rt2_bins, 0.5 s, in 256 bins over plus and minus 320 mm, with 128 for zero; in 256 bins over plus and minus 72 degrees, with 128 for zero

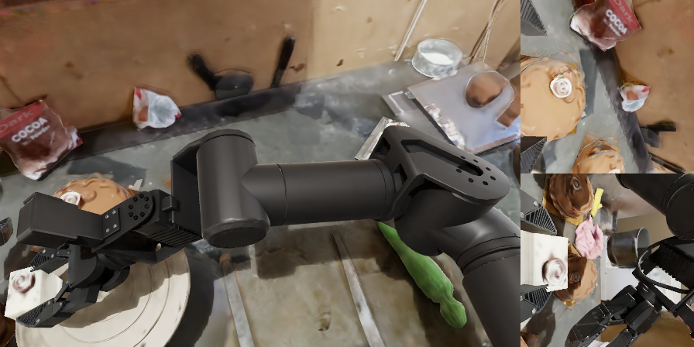R 319 331 243, -13 88 -46, 99 14 0, 57. L 477 447 218, 75 -31 -58, -37 -93 1, 108. Camera 148 30 709, 57 -9 -82, -16 -99 0

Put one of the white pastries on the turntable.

0 128 131 125 128 128 128 126 128 128 128 128 128 128 0
